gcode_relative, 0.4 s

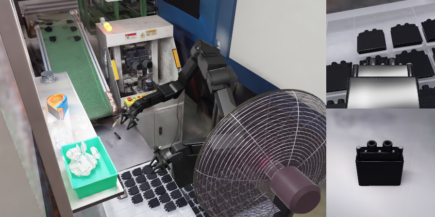R 553 -13 26, 62 39 -69, 54 -84 0, 78. L 410 493 109, 86 24 -45, 21 -97 -13, 48. Camera 468 1565 1235, -9 -82 -56, -99 11 0

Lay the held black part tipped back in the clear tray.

T1 G91 G1 X0.2 Y0.4 Z-0.4 A-0.1 B-0.1 C0.0 S78.5
T2 G91 G1 X-15.7 Y93.2 Z-9.6 A-10.0 B5.9 C3.8 S37.4
